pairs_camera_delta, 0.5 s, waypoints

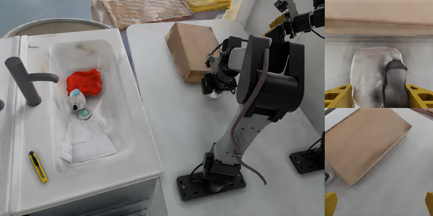R 378 -274 813, -68 2 73, 56 -62 54, 94. L 196 -74 866, -5 24 97, 98 -16 9, 50. Camera 670, 9 -59 -80

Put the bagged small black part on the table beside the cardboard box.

R: position x=+0 y=+0 z=+0 rotation rx=+0.0 ry=+0.1 rz=+0.0 grip=+1 | L: position x=-9 y=+14 z=+7 rotation rx=-0.7 ry=-1.9 rz=+0.1 grip=+38
